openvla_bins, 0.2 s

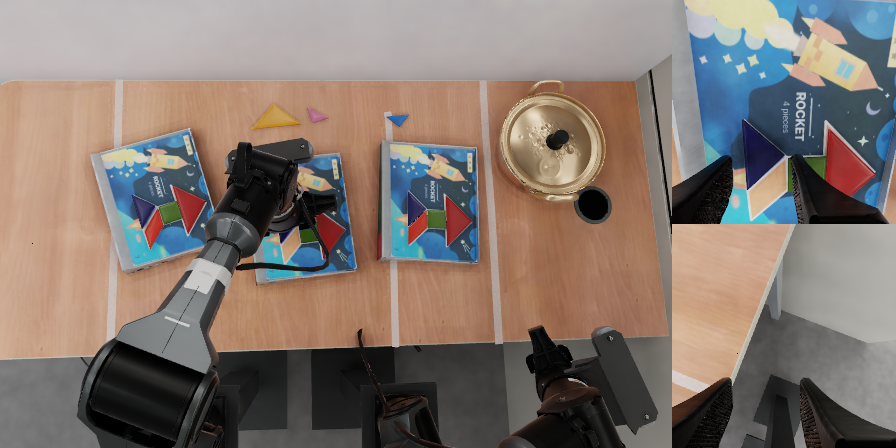R 306 211 747, 27 5 96, 36 92 -15, 43. L -77 -3 815, 1 21 98, 98 -18 2, 39. Camera 853, 7 -19 -98

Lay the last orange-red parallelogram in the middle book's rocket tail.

128 128 128 128 128 128 111 112 139 123 128 120 98 96
